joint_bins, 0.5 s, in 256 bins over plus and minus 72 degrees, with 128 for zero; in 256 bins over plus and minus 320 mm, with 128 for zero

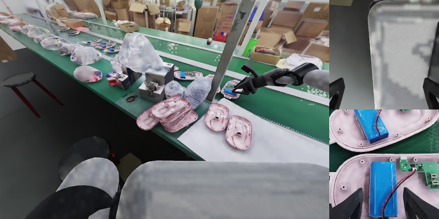R joints -49 64 -47 -78 42 14 -52, 590 -325 27, 42 56 -72, 80 -60 0, 45. L joints 48 16 0 -105 -1 52 -1, 146 200 -449, 5 2 -100, -2 -100 -2, 89. Torso joints 455. Base. Camera 61 62 413, 69 1 -72, 1 -100 0

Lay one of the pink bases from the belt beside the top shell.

130 126 128 129 127 126 129 100 128 128 128 128 128 128 128 252 128 128 128 128
